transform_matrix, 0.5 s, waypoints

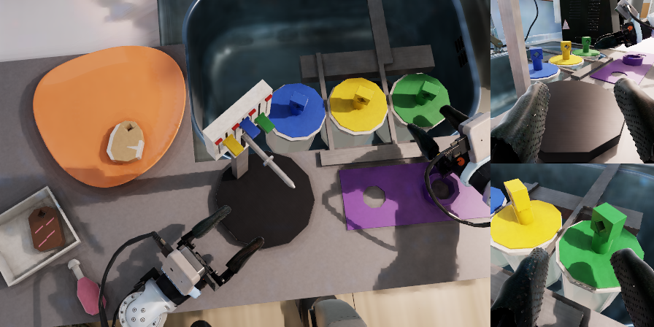R 339 -300 54, 90 24 -37, 25 -97 -1, 50. L 263 27 78, 43 -90 7, -90 -43 0, 53. Camera 163 45 803, 25 -7 -97, -28 -96 0
right matrix: 0.356 0.253 0.900 0.339 0.088 -0.967 0.238 -0.300 0.930 -0.005 -0.366 0.054; gripper: 0.050
left matrix: -0.032 -0.904 0.427 0.263 0.067 -0.428 -0.901 0.027 0.997 -0.001 0.075 0.078; gripper: 0.053

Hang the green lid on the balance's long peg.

right matrix: 0.353 0.267 0.897 0.340 0.091 -0.964 0.251 -0.326 0.931 -0.007 -0.365 0.050
left matrix: -0.032 -0.903 0.428 0.263 0.066 -0.429 -0.901 0.027 0.997 0.000 0.074 0.077; gripper: 0.054
